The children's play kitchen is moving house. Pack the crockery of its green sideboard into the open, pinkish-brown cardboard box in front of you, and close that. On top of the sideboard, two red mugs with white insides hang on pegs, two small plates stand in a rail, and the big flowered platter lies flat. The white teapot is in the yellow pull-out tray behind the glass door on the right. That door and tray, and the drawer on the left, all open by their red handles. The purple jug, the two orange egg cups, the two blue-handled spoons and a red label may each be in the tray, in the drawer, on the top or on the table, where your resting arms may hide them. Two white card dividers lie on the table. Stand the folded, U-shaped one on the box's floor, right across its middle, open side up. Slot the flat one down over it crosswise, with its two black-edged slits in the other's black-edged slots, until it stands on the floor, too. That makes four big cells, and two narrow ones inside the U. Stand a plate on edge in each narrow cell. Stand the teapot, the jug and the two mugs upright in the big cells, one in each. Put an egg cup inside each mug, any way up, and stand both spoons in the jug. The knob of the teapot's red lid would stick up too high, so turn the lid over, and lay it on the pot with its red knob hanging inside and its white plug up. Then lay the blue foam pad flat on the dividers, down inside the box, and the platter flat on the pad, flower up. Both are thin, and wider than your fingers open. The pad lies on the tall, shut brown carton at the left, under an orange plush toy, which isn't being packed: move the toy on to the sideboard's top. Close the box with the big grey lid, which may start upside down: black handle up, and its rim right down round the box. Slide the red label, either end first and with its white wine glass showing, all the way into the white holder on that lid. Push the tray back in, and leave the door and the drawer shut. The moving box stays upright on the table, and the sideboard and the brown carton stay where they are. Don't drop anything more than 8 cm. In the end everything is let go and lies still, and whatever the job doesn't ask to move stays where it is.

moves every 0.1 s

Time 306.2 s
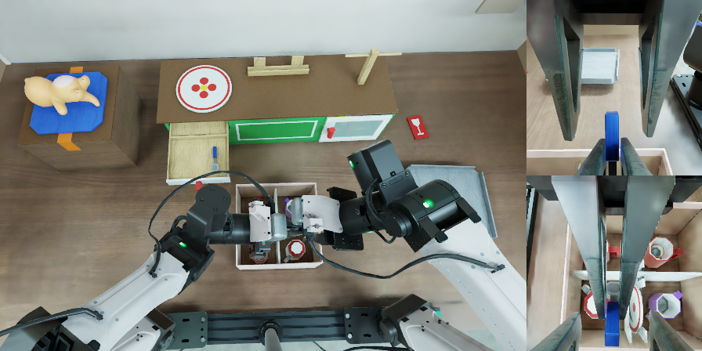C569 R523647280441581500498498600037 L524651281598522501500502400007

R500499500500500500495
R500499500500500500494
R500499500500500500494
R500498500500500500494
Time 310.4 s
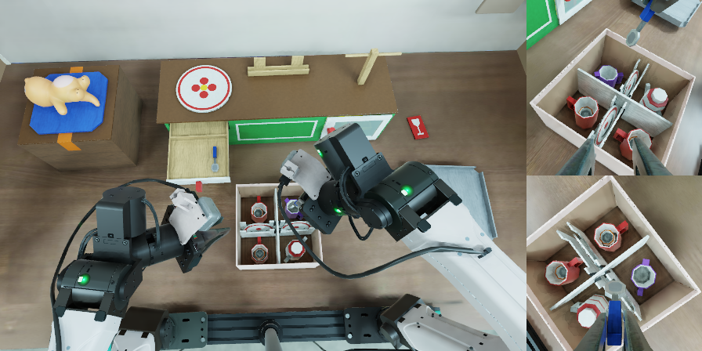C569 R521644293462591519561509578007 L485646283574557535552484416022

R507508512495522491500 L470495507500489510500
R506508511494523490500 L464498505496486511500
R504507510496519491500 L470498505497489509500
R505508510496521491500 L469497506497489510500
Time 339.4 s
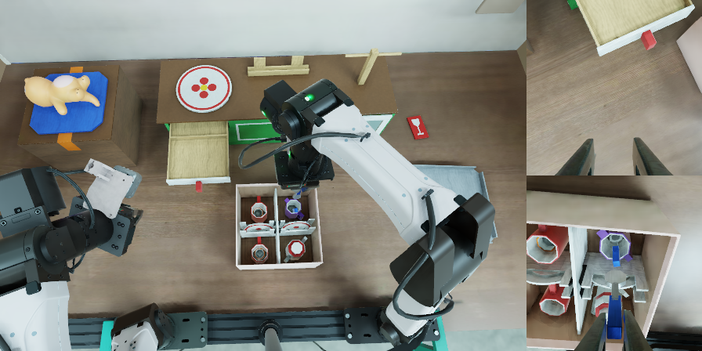C569 R522656303502599484600500509007 L445642288521587545592498461022

hold
R499508501501500501500
R498516501502500501500
R500521499
R501521499
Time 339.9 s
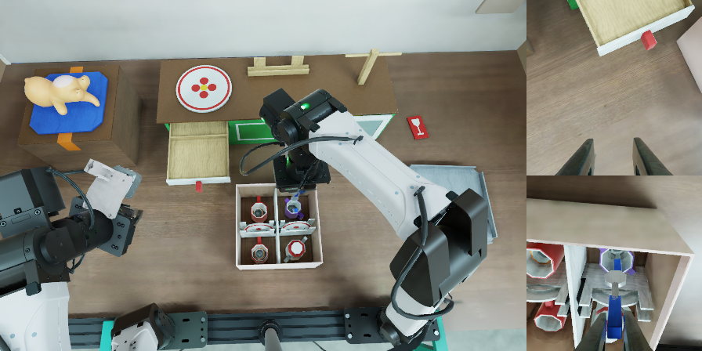C569 R521663304501599485600500509007 L445642288521587545592498461022

R501521499
R501522499
R502513499
R502512499
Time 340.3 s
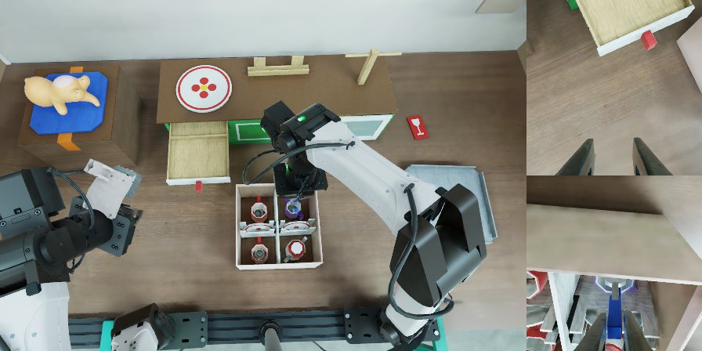C569 R522670304501599485600500509007 L445642288521587545592498461022

R500513501
R500514500
R501509500
R500509500
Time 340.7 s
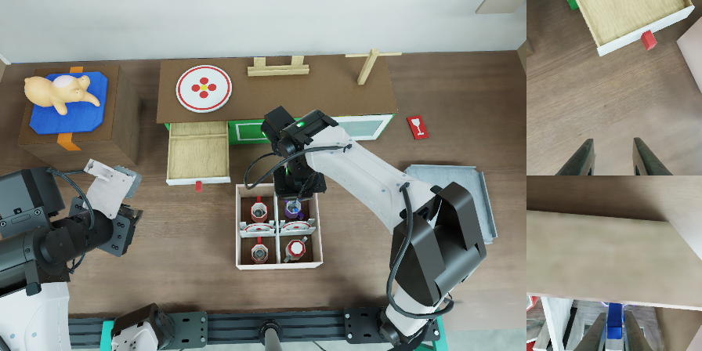C569 R522674304500599486600501509007 L445642288521587545592498461022

R500509501
R500510500
R500510500
R500510500
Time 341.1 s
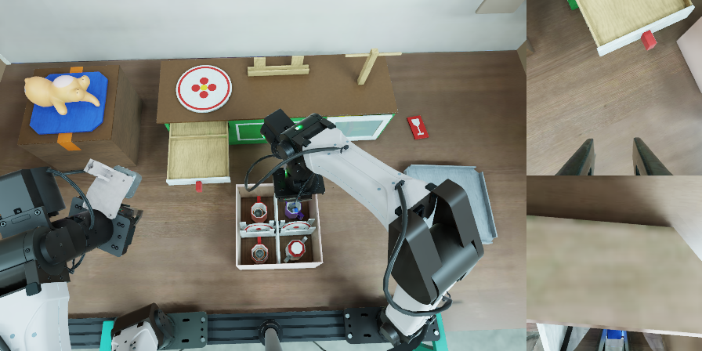C569 R521677304500599486600501509007 L445642288521587545592498461022

R501510501
R501508500
R500505500
R500502500
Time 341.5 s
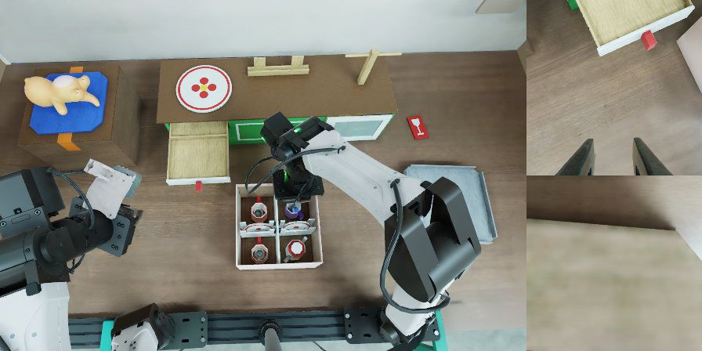C569 R522679304501599486600501509007 L445642288521587545592498461022

hold
hold
R500501501500500500516
R500501501500500500516
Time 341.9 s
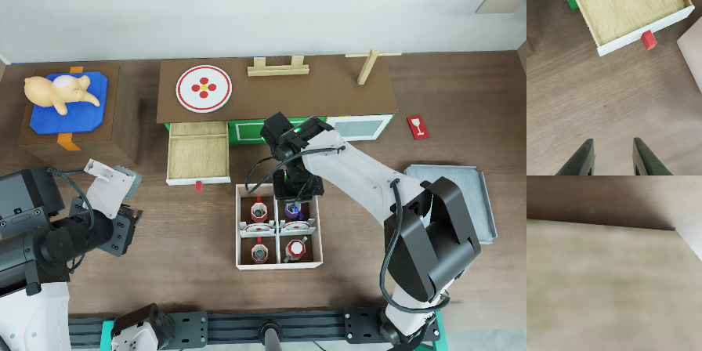C569 R522679304501599486600501509018 L445642288521587545592498461022

R500501500500500500509
hold
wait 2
R500491501503500502500 L509511504502495500495
R500483501505500503500 L519522508505491500495
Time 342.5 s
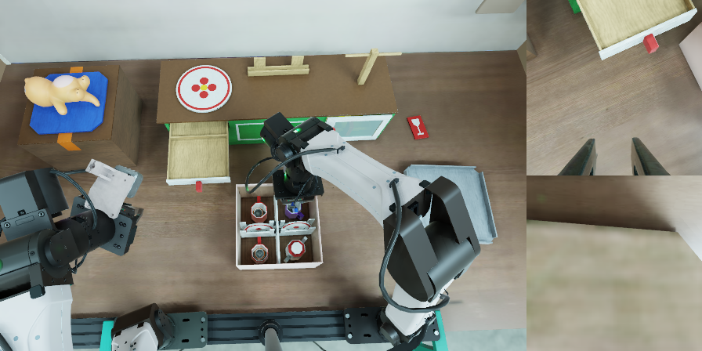C569 R522680304501599486600501509022 L446643289520585549592501461019

R499479501506500504500 L520525506503489498500
R498470503506500504500 L520529505501485497494
R498464503506500504500 L520532508502483497495
R497461504505500504500 L522536507502481497500
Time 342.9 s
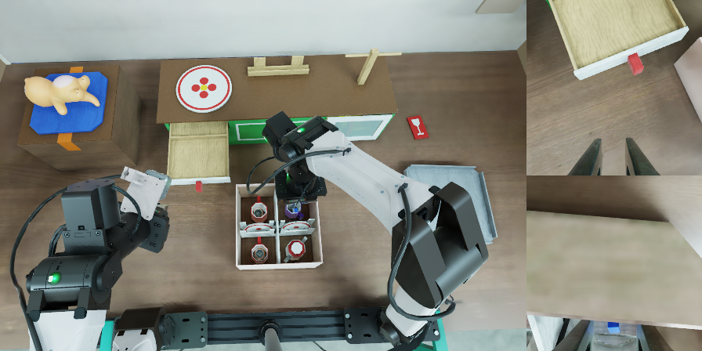C569 R522676303501599486600501509022 L456651292518581556594502467013

R495464508507500505500 L512528504501482497500
R496461509510498506500 L509528506501481498495
R500459506512496506500 L512530510504481499495
R502455506514494506500 L517535511505480499500
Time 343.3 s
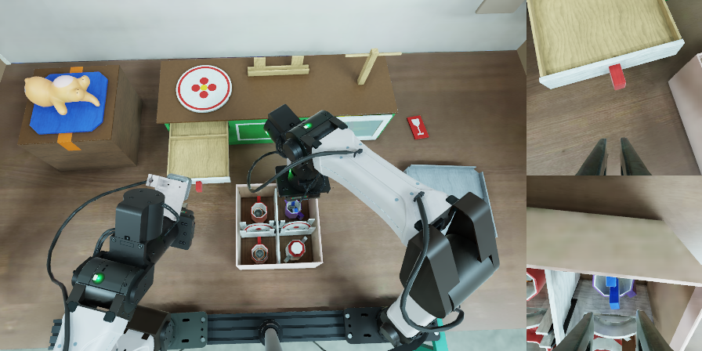C569 R523669304498600492599503511022 L464660295515577562597500477007

R501462506512495505500 L507528507502482499500
R513465503513494505500 L500525508502482500500
R524466501516493505500 L500524512504483500500
R529466498516492505500 L502524510504485500500
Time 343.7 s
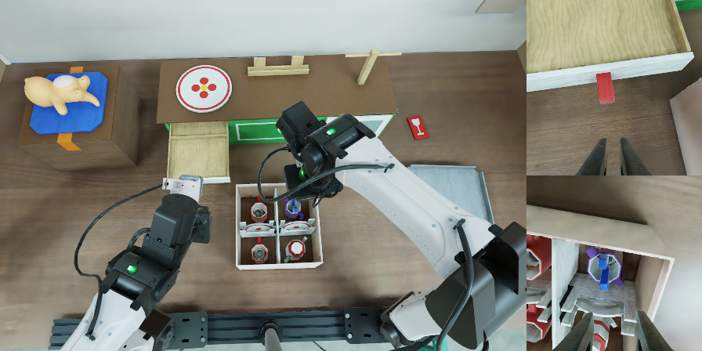C569 R527660303495600503598505518022 L468667299508574567599498490007

R534468498516492504500 L498521509502487501500
R537474495515491503500 L496517510502488501500
R541477493514490503500 L496515512503490501500
R528481495511491503500 L496513507501493502500
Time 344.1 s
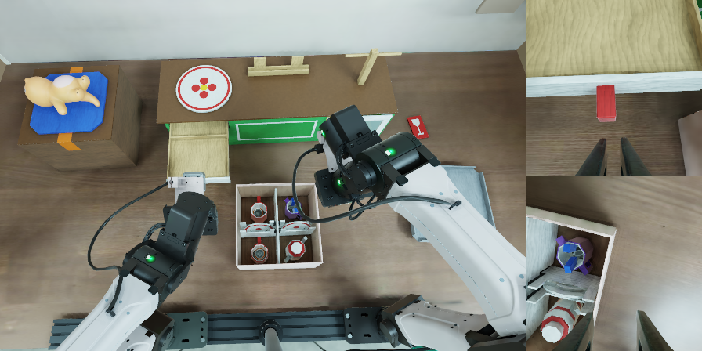C569 R539654301491598516597505524022 L468672303502572570600498499007

R527481495511491503500 L495509514500495502500
R530483494511490503500 L495506524500496502500
R537481491513490503500 L496503533
R523482493511491504500 L499496528
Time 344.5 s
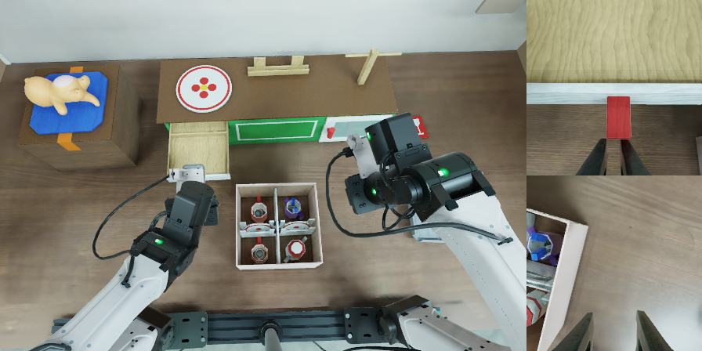C569 R551650300490596526596502529022 L467676309498574568600499504007

R521483492510489504500 L502492532503501500500
R525484492510489504500 L502492536503501500500
R532482490513488505500 L501492543503501500500
R519483491511488504500 L502492532503502500500
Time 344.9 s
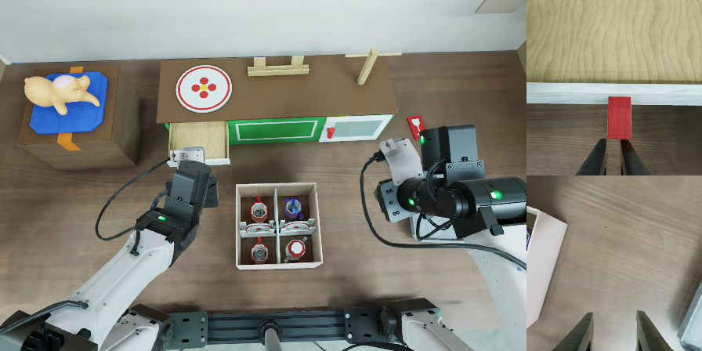C569 R563646298487593535594501534022 L466675318498573568600499505007

R517483491511486504500 L502492535503502500500
R517485491510486504500 L502493538503502500500
R520484490512487504500 L502493541503502500500
R508485492511487504500 L502493531503502500500
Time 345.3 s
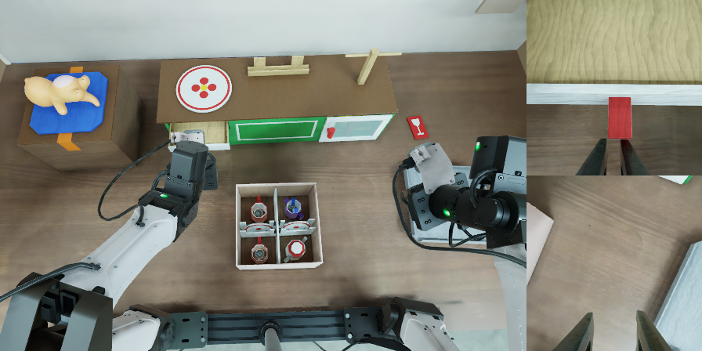C569 R573643296483590541592499539022 L466675328498573568600499504007

R497488495508489504500 L503493527503502500500
R491491497505491504500 L503493526503501500500
R492493497504494503500 L502493526503501500500
R493493497503496503500 L502493523503501500500
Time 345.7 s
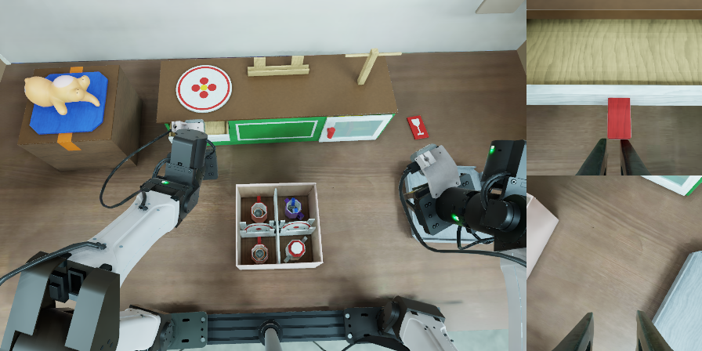C569 R573642296479588542589499546022 L465675334498573568600499504007

R494493497503498503500 L502494520503501500500
R494493497503499503500 L502494519
R495494498503499503500 L502495518
R497496499 L502495518
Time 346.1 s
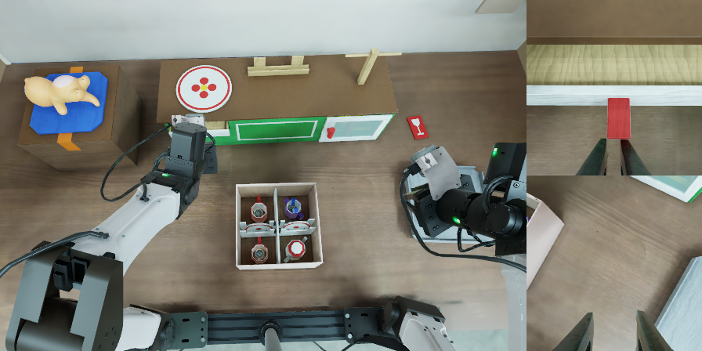C569 R571640295477587544588500547022 L465675337498573568600499504007

R498498499 L502495518
R499499500 L502495515
L502495512
L502495511
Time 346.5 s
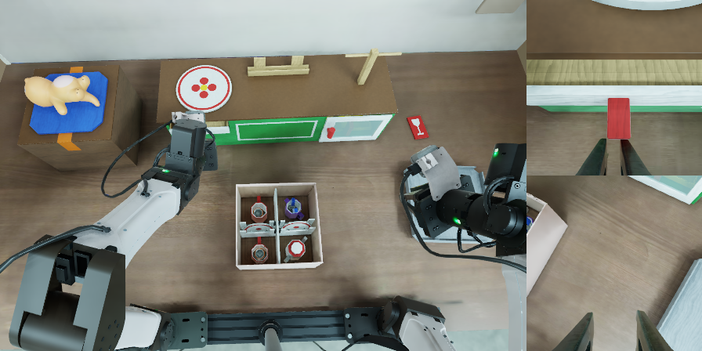C569 R571640295476586544588501547022 L465675339498573568600499503007

L502495511
L502496508
L501498504
L501498503
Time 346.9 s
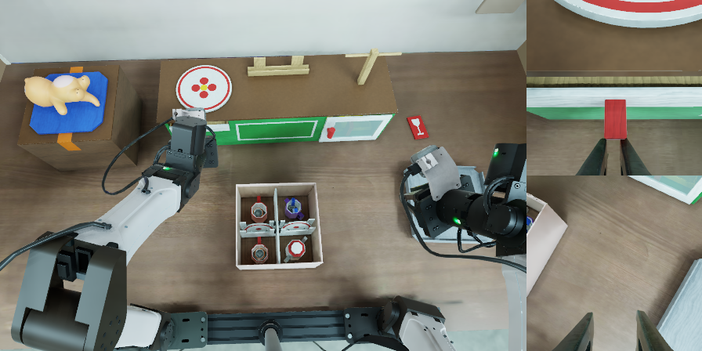C569 R571640295476586544588501547022 L466674340498572569600499503007

L501498503
L501498503
L501498503
L501498503
L501498503
L501498503
L501498503
L501498503
L502488489501499500500
L503479475501498501500
L499464481502491503505
L494454492503484505505
L483452508504477507514
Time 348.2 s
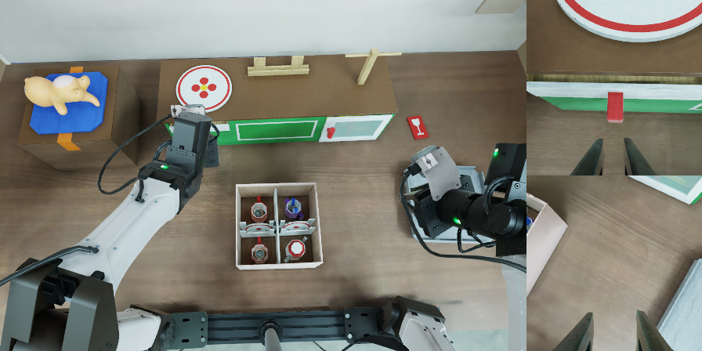C569 R571640295476586544588501547022 L466664337492573568600503509014

L474448517506473508512
L464454521506471509517
L458464521504470509511
L453471520503469510516
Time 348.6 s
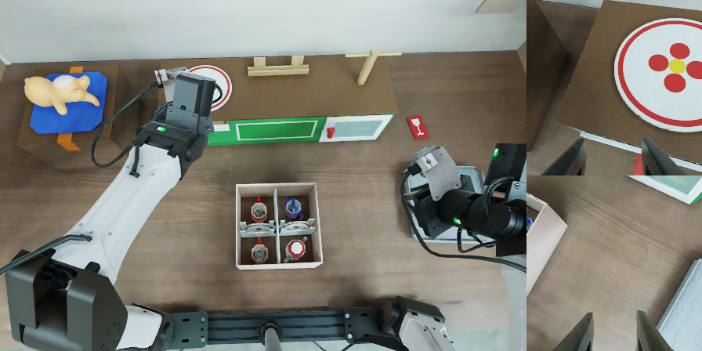C569 R571640295476586544588500547022 L458648347469568567594509533036

L448472520503469510512
L449476517504471510517
L452479514504473510512
L460486507503477509506
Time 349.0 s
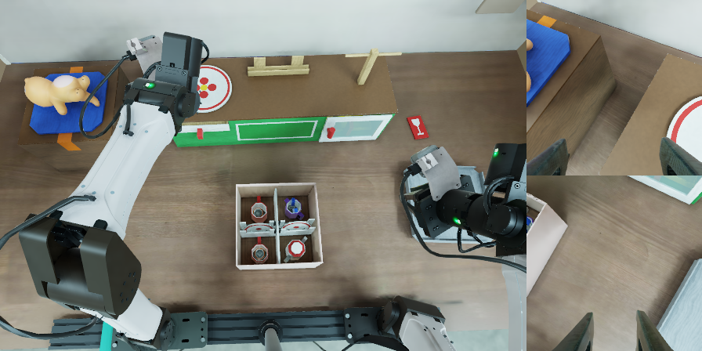C569 R571640295476586544588500547022 L444639355447562558581515557056

L460488506503477509512
L458489505502476509511
L464491503502480508505
L462493500503478509512
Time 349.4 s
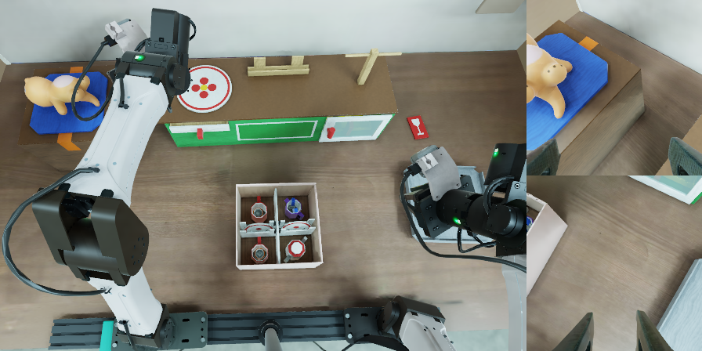C569 R571640295476586544588500547022 L433636360433558547567519572070

L460493497502476510512
L458495494503473511512
L458497490505472511507
L471497490505479509500
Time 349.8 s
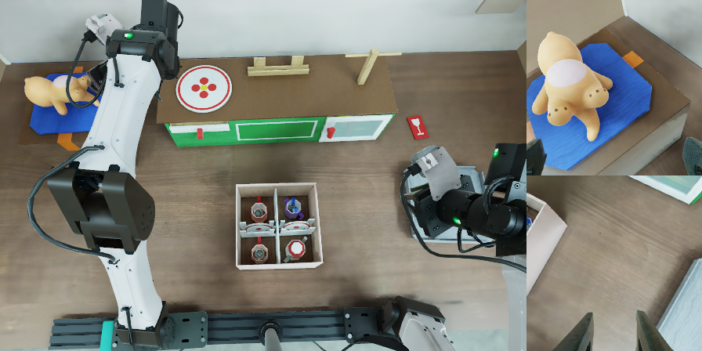C569 R571640295476586544588500547022 L421635359420552529547524585085

L477497486506480509500
L481498482505481509500
L482499483506482510500
L486500488506486508500
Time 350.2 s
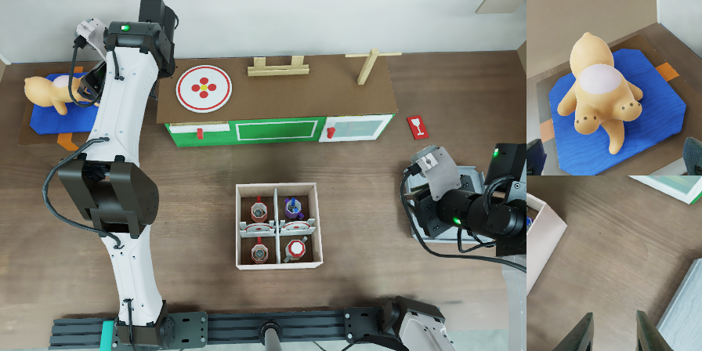C569 R571640295476586544588500547022 L415636356414548517531524592085

L487500492504491506500
L488500495503495505500
L487502495500497505500
L488504493498498504500
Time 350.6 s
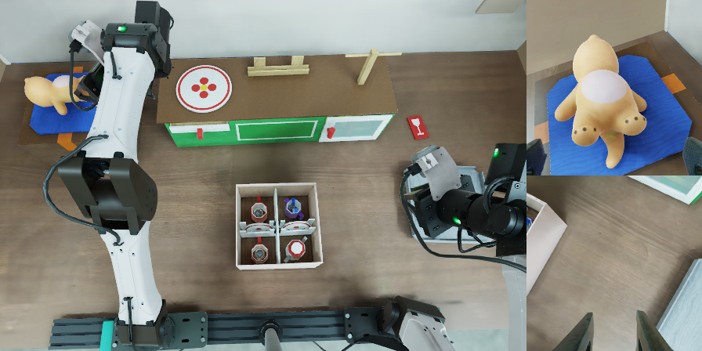C569 R571640295476586544588500547022 L412637357412546515526518595085

L489502491496498504500
L490499490496499503500
L491497491497499503500
L494496489496499503500
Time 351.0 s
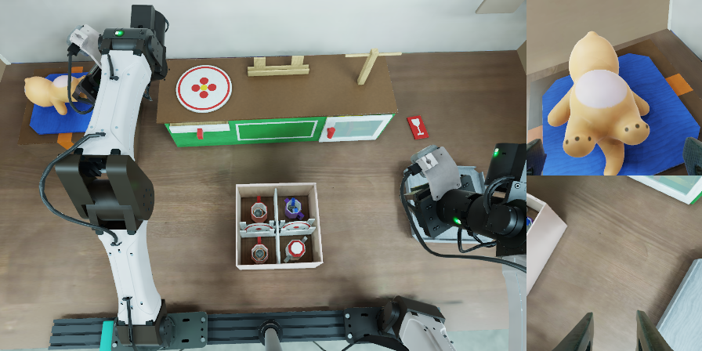C569 R571640295476586544588500547022 L410640357412545514525519595085

L497493489497500503500
L498493490497500503500
L498492489497500503500
L498489489498499503500
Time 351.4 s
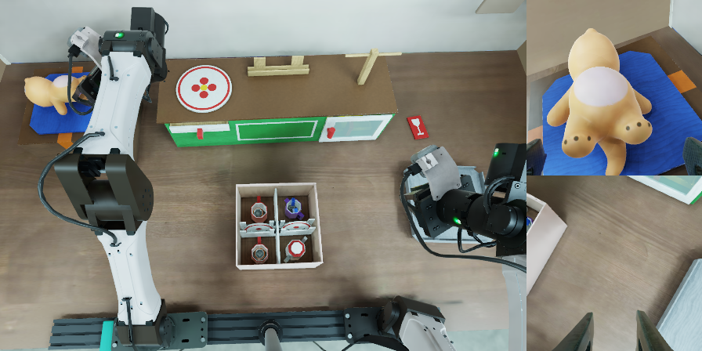C569 R571640295476586544588500547022 L409641357412545514526521594085

L498488490
L499490493
L499494495
L500499498
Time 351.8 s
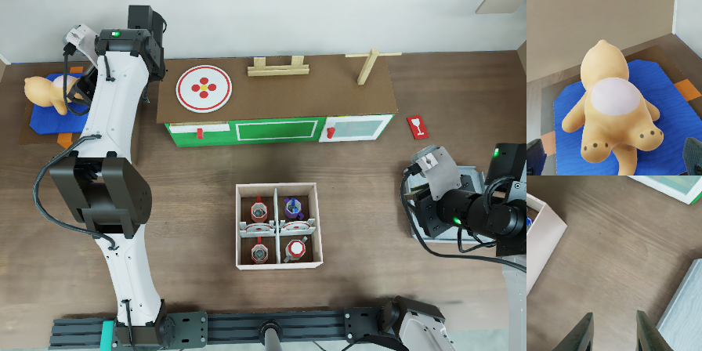C569 R571640295476586544588500547022 L409637355411543513525522594085

hold
L500502500
L501502501
L501502501
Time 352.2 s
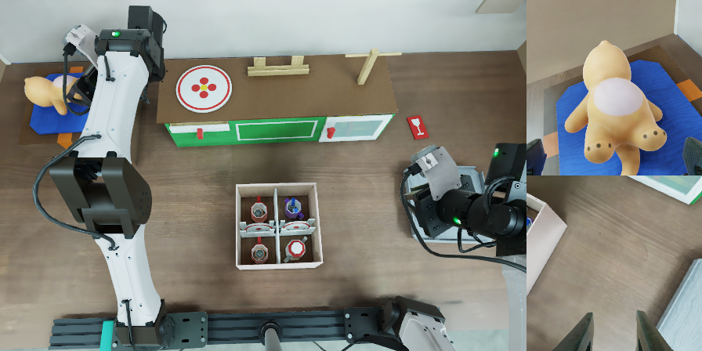C569 R571640295476586544588500547022 L409637354411543513524522594085

L501502501
L500502501
L500502501
L501502501
L500502500
L500502501
L490507503
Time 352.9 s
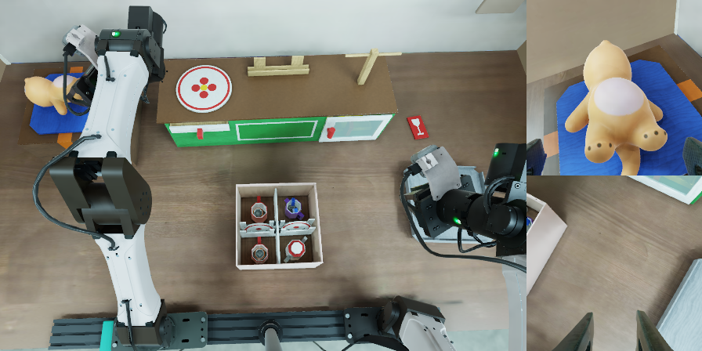C569 R571640295476586544588500547022 L409638355411543513524521595085

L481512504
L473514503
L472510500496501499500
L478505500496502499500
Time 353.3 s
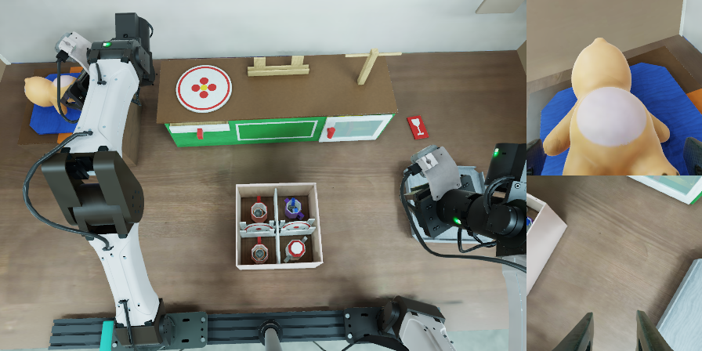C569 R571640295476586544588500547022 L401643356410542511522521595085

L485501500497502498500
L489498501498503498500
L490498502
L491499500
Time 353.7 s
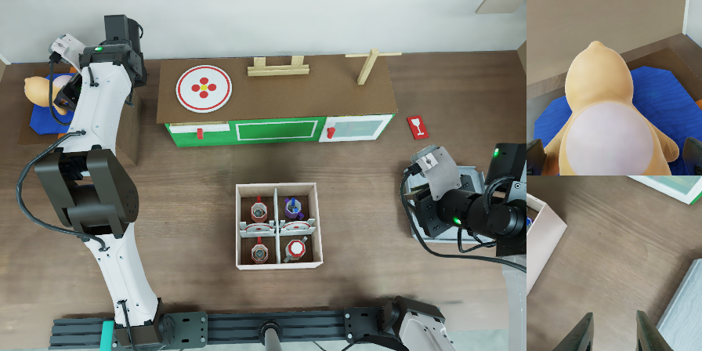C569 R571640295476586544588500547022 L397645357410543511522523595085

L491498500
L491497500
L491497501
L493497500
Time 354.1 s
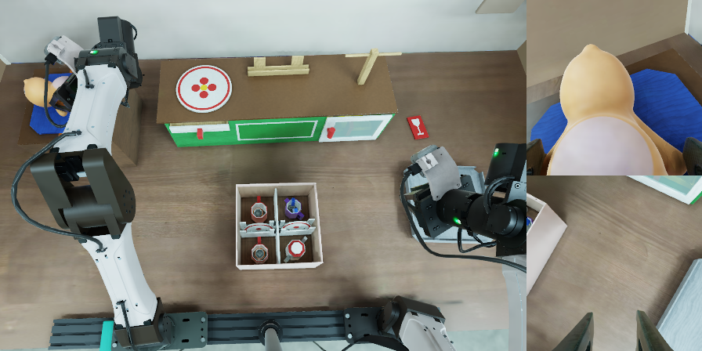C569 R571640295476586544588500547022 L394647357410543511523524594085

L496496500
L498496500
L499496500
L499496500
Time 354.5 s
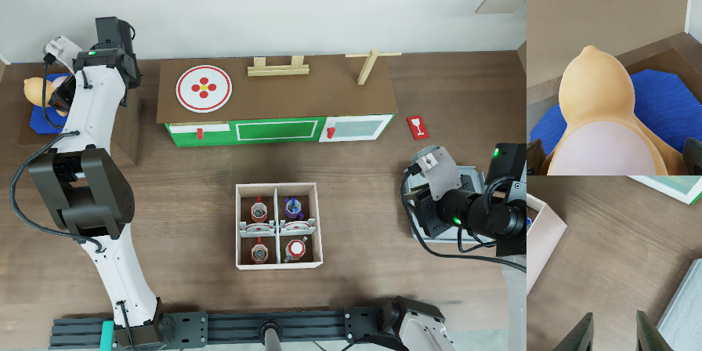C569 R571640295476586544588500547022 L393647357411543511524524594085

L499496500501501499494
L499496500501500500494
L500497501501500500488
L500499501501500500488
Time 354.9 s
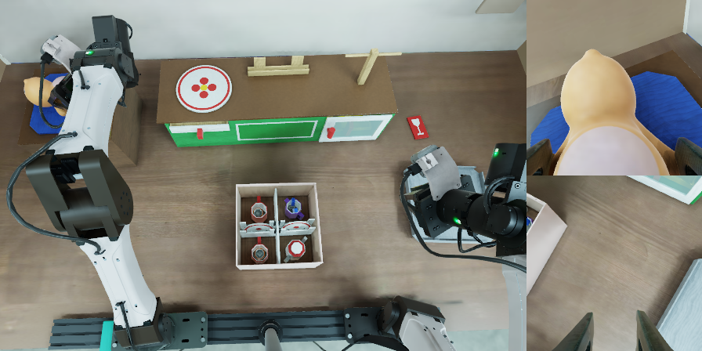C569 R571640295476586544588500547022 L393646357411544512524523594072

L500499501501500500488
L500500501500500500488
L501501501500500500488
L501502501500500500488
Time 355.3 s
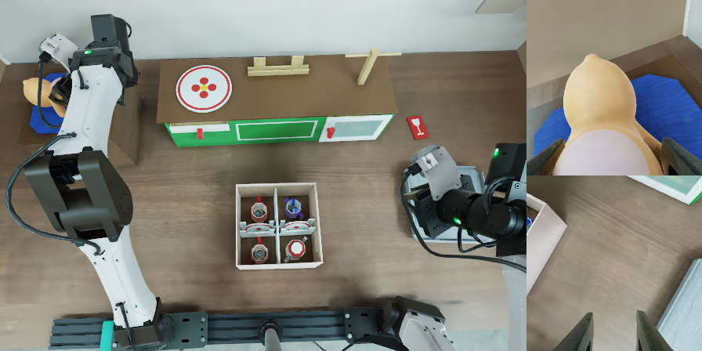C569 R571640295476586544588500547022 L393645357411544512524523594056

L501502501500500500488
L500502501500500500488
L500502501499500500488
L500502501499500500488
